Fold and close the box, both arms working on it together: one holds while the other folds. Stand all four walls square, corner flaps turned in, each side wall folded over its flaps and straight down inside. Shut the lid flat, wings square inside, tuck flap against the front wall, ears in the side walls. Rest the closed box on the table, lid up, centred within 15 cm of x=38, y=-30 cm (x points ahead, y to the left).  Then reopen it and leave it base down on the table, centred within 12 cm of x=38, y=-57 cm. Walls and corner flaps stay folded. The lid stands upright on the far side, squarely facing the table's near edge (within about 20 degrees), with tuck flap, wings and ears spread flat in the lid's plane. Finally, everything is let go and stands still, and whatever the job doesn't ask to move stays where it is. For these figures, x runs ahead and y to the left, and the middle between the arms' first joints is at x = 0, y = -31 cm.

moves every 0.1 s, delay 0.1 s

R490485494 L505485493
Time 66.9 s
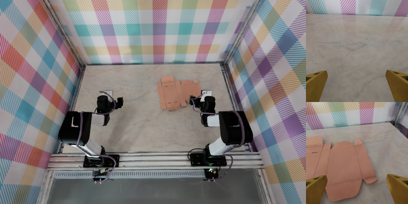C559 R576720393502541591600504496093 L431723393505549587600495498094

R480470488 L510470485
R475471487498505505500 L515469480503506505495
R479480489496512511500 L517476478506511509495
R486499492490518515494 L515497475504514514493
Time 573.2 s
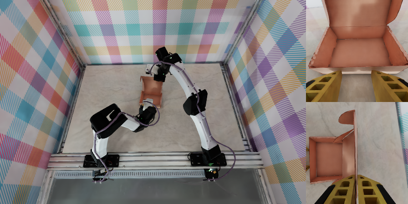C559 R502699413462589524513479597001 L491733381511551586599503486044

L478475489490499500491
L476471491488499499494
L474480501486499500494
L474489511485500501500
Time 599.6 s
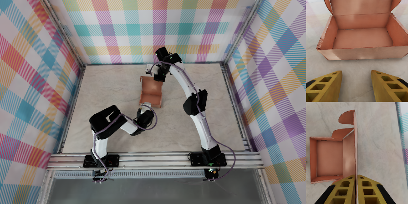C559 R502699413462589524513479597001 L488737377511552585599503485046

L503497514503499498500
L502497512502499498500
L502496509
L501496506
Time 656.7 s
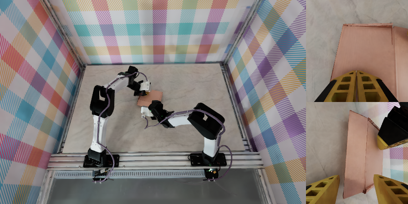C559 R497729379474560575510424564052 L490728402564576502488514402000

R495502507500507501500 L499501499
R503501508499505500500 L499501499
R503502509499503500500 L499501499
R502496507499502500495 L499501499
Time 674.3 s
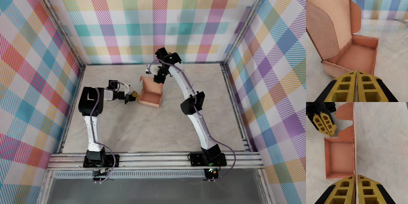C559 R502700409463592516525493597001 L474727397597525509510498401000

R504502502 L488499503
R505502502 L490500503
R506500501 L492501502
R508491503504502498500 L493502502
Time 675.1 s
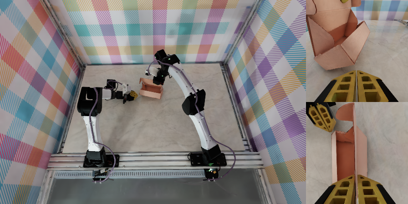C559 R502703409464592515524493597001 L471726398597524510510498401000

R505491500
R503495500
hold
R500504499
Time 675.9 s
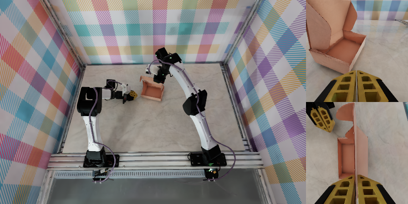C559 R502700409463591518525491596001 L471726398597524510511498401000

R500504499
R499506499
R499506500
R499506500
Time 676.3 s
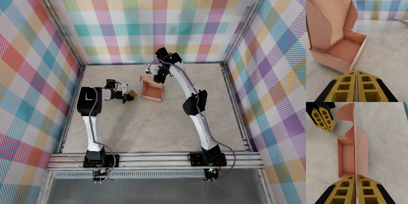C559 R502699409463591518525491596001 L471726398597524510511498401000

R499506500
R499507501
R499507501
R499507501
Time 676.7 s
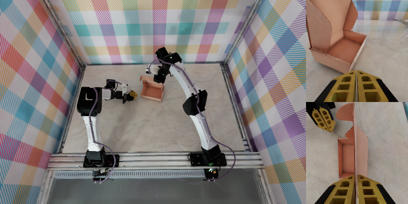C559 R502699409463591518525491596001 L471726398597524510511498401000

R500506500
R500503499
hold
hold
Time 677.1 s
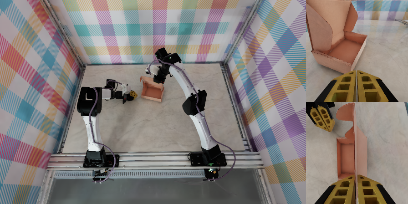C559 R502700409464591518525491596001 L471726398597524510511498401000

R502499498 L500496495499493501514
R505497497 L499491489498486502507
R511494495500499500500 L503491479498479503505
R516488494502498501500 L506487481501476504500
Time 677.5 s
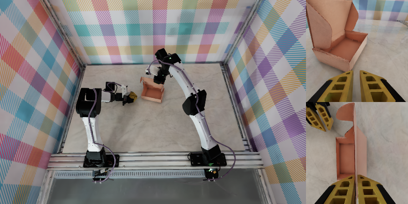C559 R502703408465592515524493597001 L471727394595526515517494402007

R528479493504497501500 L515487484503475504500
R534466495509496504500 L521488485504474504500
R537460495512495506500 L526488488504473503507
R538462493512494506500 L528487492504471503507
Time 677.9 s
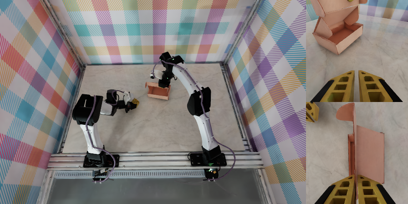C559 R512707403469595508523499597001 L476727383589533531536492407007

R525466496512494506500 L519486501505475502500
R524472495511493506500 L519486504505475501500
R527477492509492505500 L520487504504473501500
R525478491508493505500 L518489502503476501500
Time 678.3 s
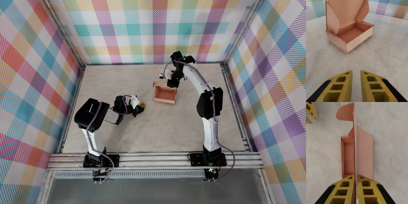C559 R525703400467594510519496598001 L488727379579538548554494416012

R529476491509493505500 L523488499503476501506
R529476490509493505500 L523488503504474501506
R527477489509492504500 L522488504504474501500
R527477489509493504500 L527486505504475500500
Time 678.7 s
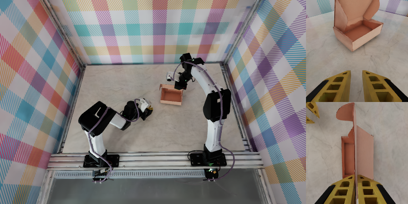C559 R537703397466594510515495599001 L500727373571542557564496424018

R526479489508492504500 L527485510504473500500
R526481487508493504500 L527489509503474500500
R526481487508493504500 L527497505500473502507
R526482486507493504500 L525506504498472504507
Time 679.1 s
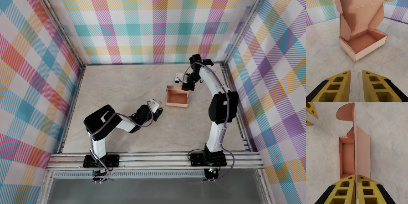C559 R545702394465593510512494599001 L512721373562538568574497433019

R522481488507493503500 L519509504498474505500
R518482489507493503500 L520509504498473505500
R515483486506493503500 L519510503498472506500
R510483486505494503500 L515510503499475505500
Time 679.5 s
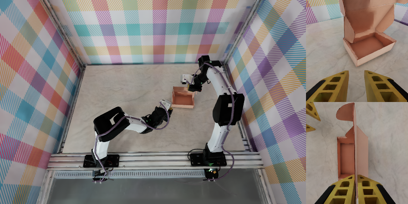C559 R555702393464593512507490599001 L527720373546541578587498450024

R509483487504495503500 L517510500500481505500
R508484487503496503500 L517512500500485505500
R505485486502497503500 L512512501500489505500
R502487487502498503500 L514511499501492504500
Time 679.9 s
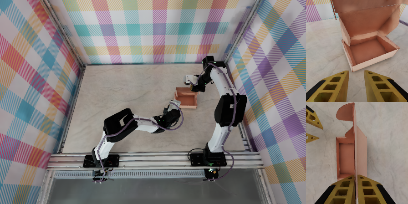C559 R559702392463592512504488599001 L537720373538543582591498459024

R498488488502498503500 L513512498501493504500
R496488489502498503500 L510512500502493504500
R497489491502499503500 L510512498502494504500
R497489492503499503500 L509512498502494503500
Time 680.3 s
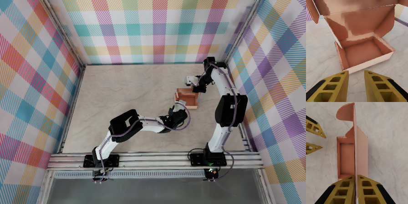C559 R559702391463592511504489599001 L542721373536544582592499461024

R497490492503499503500 L511510499502494503500
R497488494504499502500 L507510499503495502500
R498487498504499502500 L504510499503495503500
R498487500505499502500 L502510500503495503500
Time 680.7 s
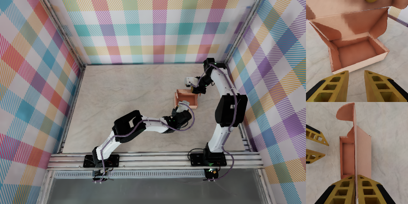C559 R559704390462592510503491600001 L547722372535544582592499461024

R498487500505499502500 L501509501503495503500
R498488502505500502500 L502508500502495502500
R498489503505500502500 L502508500502495502500
R498489503505500502500 L502509500503495502500
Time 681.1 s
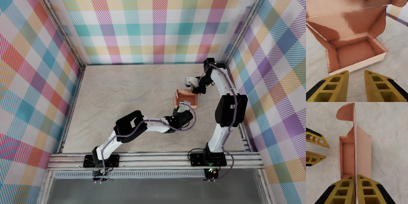C559 R559704390462592510503490599001 L549723373535544582592499461024

R498490504504500502500 L499509499503495502500
R498490504504500502500 L497510499503495503500
R499491505504500502500 L496508499503495503500
R499491507504500502500 L497508500503495502500
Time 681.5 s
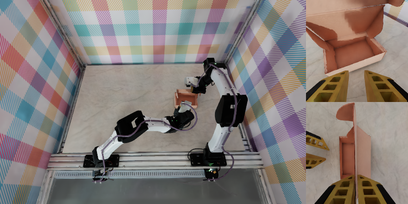C559 R559703390462592510503490599001 L550723373535544583592500461024

R499491506504500502500 L496508499503496502500
R498491506504500502500 L497507499502496502500
R498491506504500502500 L497503500502497501500
R498491506504500502500 L498499502
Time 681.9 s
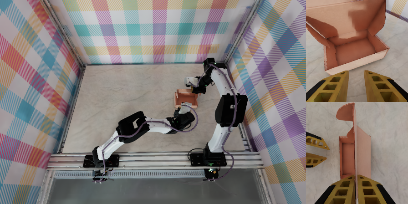C559 R559703390462592510503490599001 L549725372532544584593503464024

R499491506504500502500 L499498502
R499492506504500502500 L500498502
R499493504503500502500 L501498501
R498495502 L501498501
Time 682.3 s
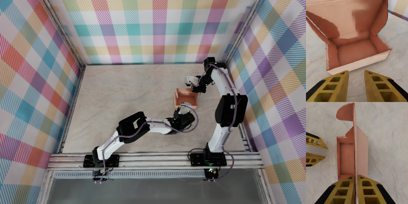C559 R559702392462591513503488599001 L549725373530543585594504465024

R499496500 L501498501
R499497500 L501498501
R500497500 L501499501
R500497500 L501499501
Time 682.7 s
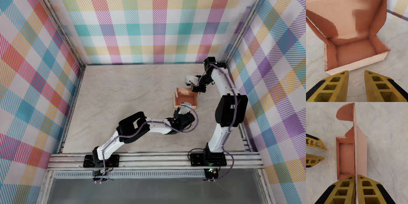C559 R558702392461591513504487599001 L549725373530543585594503465024

R500498500
R500498499
hold
hold
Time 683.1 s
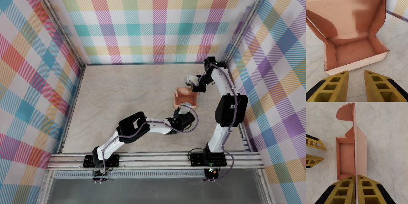C559 R558702392461591513503487599001 L549725373530543585594503465024

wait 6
L501500502
L502500505
L503500508
L502502510
L499505511
L497506513
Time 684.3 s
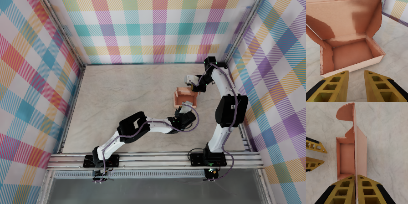C559 R558701392461591514503486599001 L551724374532542585594501465024

L496505511
L498504511
L498503510
L499503512
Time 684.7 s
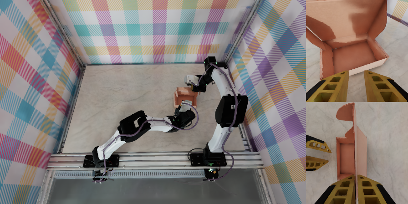C559 R558701392461591514503486599001 L551724376532542585594500465024

L498505513
L497505513
L497506513499500503500
L497506509499500503500
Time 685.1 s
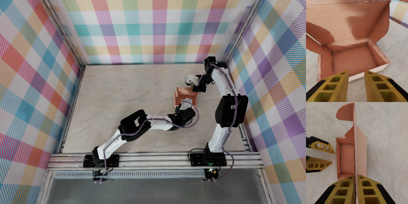C559 R558701392461591514503486599001 L552724379532542585594499465024

L497507507499501503500
L496509506499501504500
L496511506499501504500
L495511507500500504500
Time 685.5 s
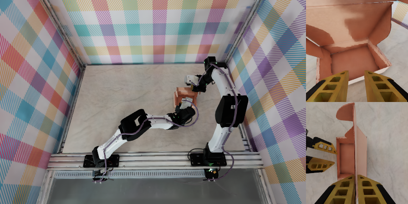C559 R558701392461591514503486599001 L552724381532542585594499465024

L495510506500500503500
L496508505
L497507505
L497507505
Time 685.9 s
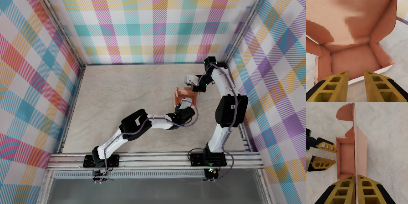C559 R558701392461591514503486599001 L552726381532542585594500465024

L496509504
L496508504
L496508505
L496509504
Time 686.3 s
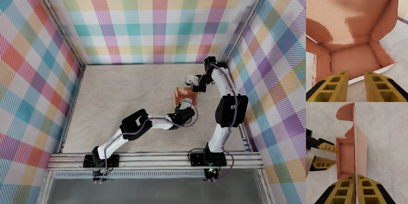C559 R558701392461591514503486599001 L552727381532542585594500465024

L495509504
L495507504
L495506504
L495507504500500503500
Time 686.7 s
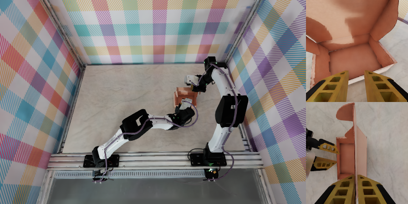C559 R558701392461591514503486599001 L552728381532542585594500465024

L495507504500500503500
L495506503
L496506502
L497506500
L498506499
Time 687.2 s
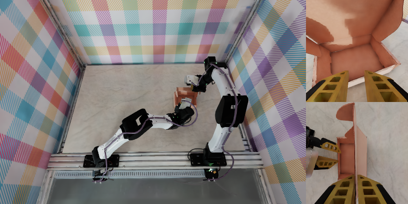C559 R558701392461591514503486599001 L552728382532542585594501465024

L498506499
L498506499
L498506499
L500500500500500500500
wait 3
R501501504499500500500 L500500499
R503502509498500500500 L500501499
R503500513496500500500
R503500516495500500500
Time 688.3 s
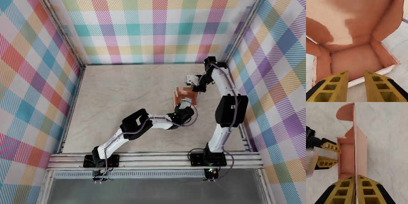C559 R558700393461591514503486599001 L552728382532542585594501465024

R503504516493500500500
R503506512491500500500
R503506513491500500500
R503506513491500500500
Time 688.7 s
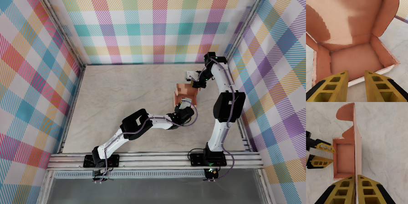C559 R559698398461591512503489599001 L552728382532542585594501465024

R503507512490500501500
R503508511490500501500
R502509506491500501500
R502510504492500500500
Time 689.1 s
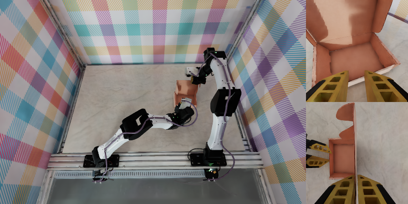C559 R559697404460592507503493600001 L552728382532542585594501465024

R502510503492500500500
R502510505493500500500
R502512506493501500500
R503513506492501500500
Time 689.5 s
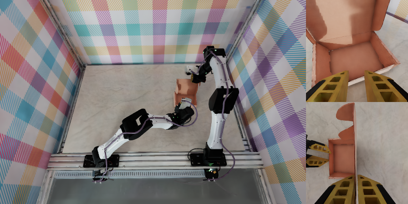C559 R559697405460592505503496600001 L552728382532542585594501465024

R503512506493501500500
R502513502492500500500
R502513495490500500500
R502512493490500500500
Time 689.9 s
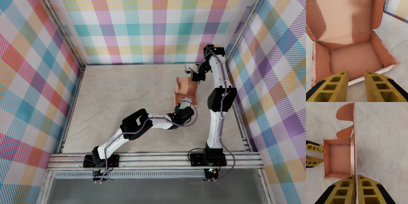C559 R559697408460592507503494600001 L552728382532542585594501465024

R502512494490500500500
R502512494490500500500
R502511492490500500500
R501508490491500500500
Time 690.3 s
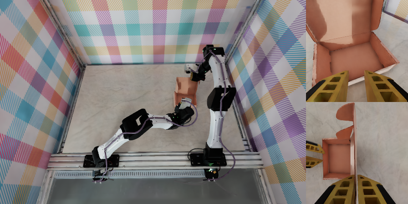C559 R559699409460592506503495600001 L552728382532542585594501465024

R501502488492500500500
R501499488493500500500
R501499488493500500500
R501500488495500500500
R500500487495500500500
R500501488496500500500
R500501488496500500500
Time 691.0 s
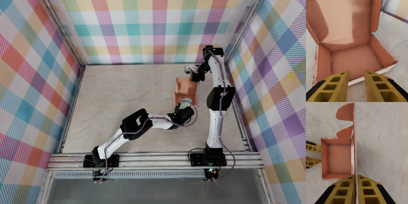C559 R559700410460592505503496600001 L552728382532542585594501465024

R500500489497500500500 L500501501
R500501492499500500500
R500501493
R501501497
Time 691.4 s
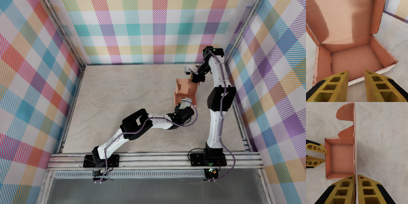C559 R559700406460592502503499600001 L552728382532542585594501465024

R501501503
R501501504
R501501504
R501501504
R501501504
R501501505
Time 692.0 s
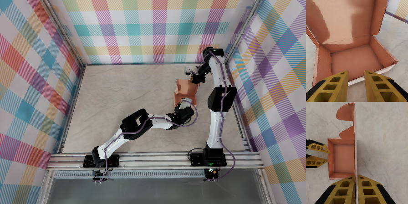C559 R559700406460592502503500600001 L552728382532542585594501465024

R501500505
R501498506
R501498506502500499515
R501497506502500499515
R501497506502500499526
R500498506502500499516
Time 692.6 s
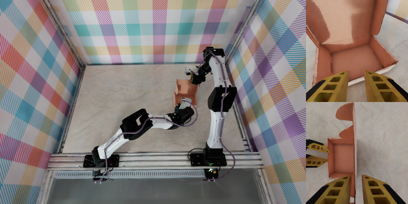C559 R559700406460592502504499600018 L552728382532541585594501465024

R499500504501500499508
R499500504
R499500504
R499501502
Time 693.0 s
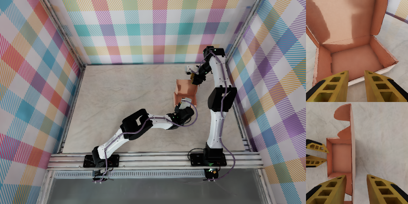C559 R560699407460592504504497600030 L552728383532541585594501465024

hold
hold
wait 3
R502502495500500508500
R505504492500500516500
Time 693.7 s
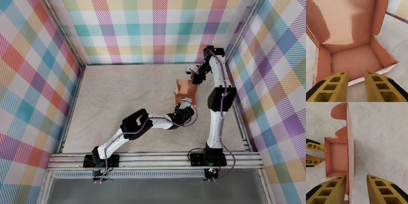C559 R560700407460592503504498600030 L552728383532541585594501465024

R506502494501499517500
R508486505509499516500
R504476511513498514500
R501478509512497513500
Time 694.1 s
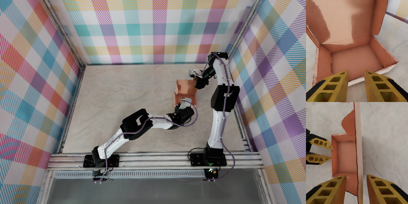C559 R565705403450586496507508599030 L552728383532541585594501465024

R502480508510497510500
R504482507509498508500
R506485504507498507500
R506490500504498507500
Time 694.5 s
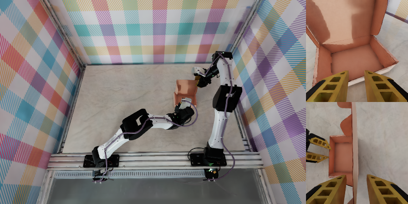C559 R567703405446584501505502600030 L552728383532541585594501465024

R506491499503498507500
R506492498502499507500
R502494496500499506500
R502494494499498506500
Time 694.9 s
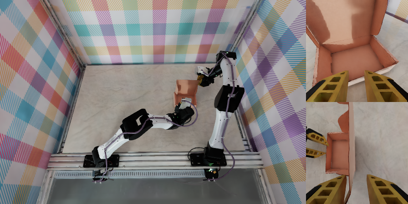C559 R571702406445583505505498600030 L552728383532541585594501465024

R501494494498498506500
R501494494498498507500
R502494492497499507500
R503493492497499507500
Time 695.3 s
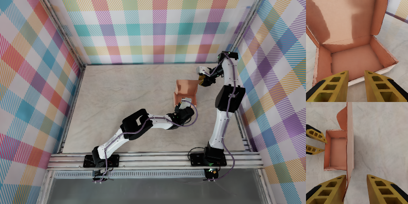C559 R573702407445583506505496600030 L552728383532541585594501465024

R502493491497498507500
R498493491496498507500
R495494491496498507500
R493494491495498506500
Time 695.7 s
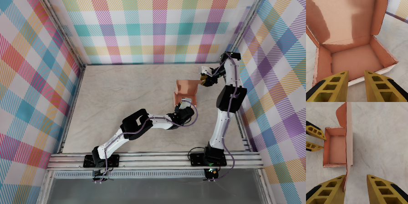C559 R576702407444583507505495600030 L552728383532541585594501465024

R493494491495498506500
R494494491494498506500
R495495490494499505500
R496496490493499503500
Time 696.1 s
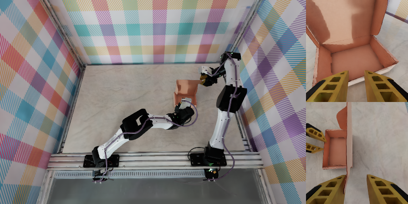C559 R575701407441581508504493600030 L552728383532541585594501465024

R498497490493499502500
R499498489493499501500
R499499489492499501500
R499499489492499501500
R499499489492499501500
R499499489492499501500
R498499489492499501500
R498499488492499501500
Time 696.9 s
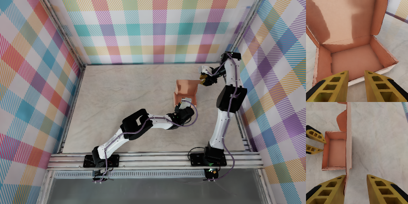C559 R574701408440580509504492600030 L552728383532541585594501465024

R498500488492499501500
R498500488492499501500
R498499488492499501500
R498499488492499501500
R498499488492499501500
R498499488492499501500
R498499488492499501500
R498499488492499501500
R498499488492499501500
R498499488492499501500
R500499489495500501500
R503498489497499501500
R505497490498499501500
R505496490499499501500
R506496490500498502500
R507495490502498502500
